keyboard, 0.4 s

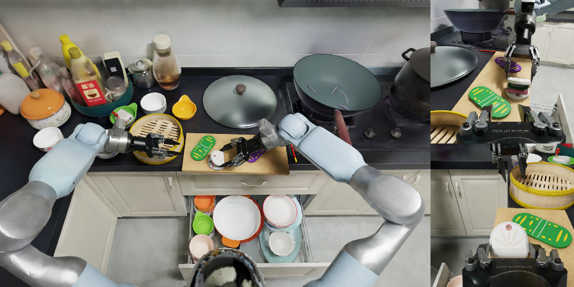R 22 840 524, -81 59 -3, -4 0 100, 66. L -135 790 536, 86 47 19, 22 -1 -98, 44. Camera 891, 0 82 58, 100 0 0

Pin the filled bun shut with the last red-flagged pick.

R> a2 s1 l8 x41 L> a45 w7 k1 q6 j1 x2
